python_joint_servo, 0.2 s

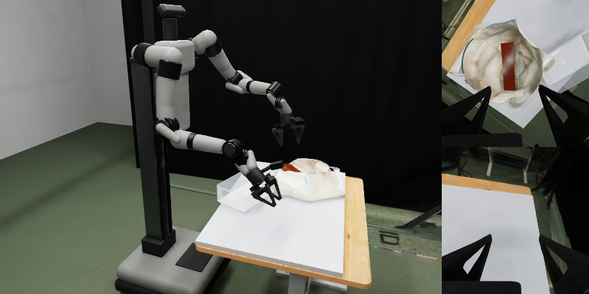R joints 6 14 0 -97 0 39 1, 592 -282 137, 74 -14 -65, 0 -98 21, 89. L joints -23 34 -31 -103 4 67 -38, 548 152 208, 24 -25 -94, -73 -69 -1, 89. Torso joints 675. Base. Camera 817 -1338 726, -36 87 -34, 92 38 0
right.servo_j([0.097, 0.246, 0.003, -1.692, -0.001, 0.688, 0.014])
right.gripper.move(0.089)
left.servo_j([-0.399, 0.597, -0.542, -1.804, 0.065, 1.177, -0.671])
left.gripper.move(0.089)
torso.move(0.675)
base.move(0.000, 0.000, 0.000)

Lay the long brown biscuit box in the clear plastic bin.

base.move(0.006, -0.001, 0.000)
